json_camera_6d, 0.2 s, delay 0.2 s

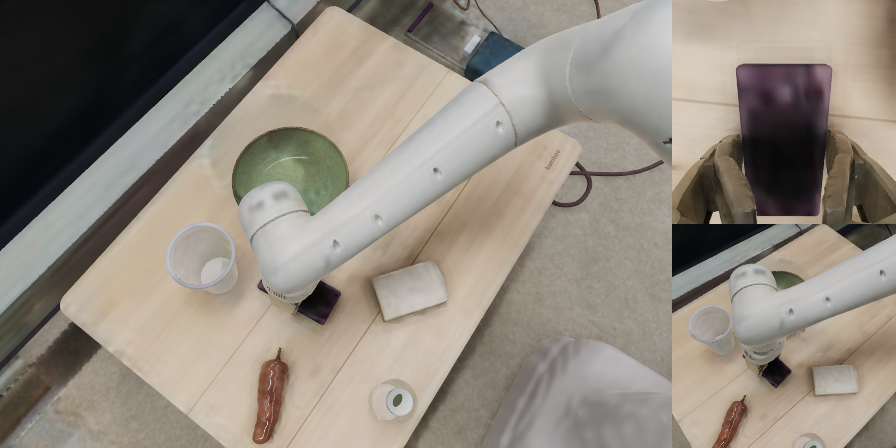R -63 109 813, 0 35 94, 49 -82 30, 63. Camera 819, 0 -35 -94
{"arm": {"position": [-0.063, 0.109, 0.813], "rotation": [-0.871, -0.459, 0.175, 0.491, -0.816, 0.304], "gripper": 0.063}}

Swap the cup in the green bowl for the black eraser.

{"arm": {"position": [-0.064, 0.093, 0.745], "rotation": [-0.871, -0.460, 0.174, 0.492, -0.816, 0.305], "gripper": 0.022}}
